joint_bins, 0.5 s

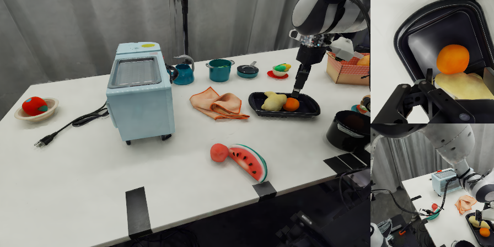R joints -23 28 0 -118 1 147 -58, 543 -232 86, 0 0 -100, -57 82 0, 70. Camera 150 376 442, 72 -29 -63, -40 -91 -4

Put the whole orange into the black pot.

128 145 128 130 129 143 127 202
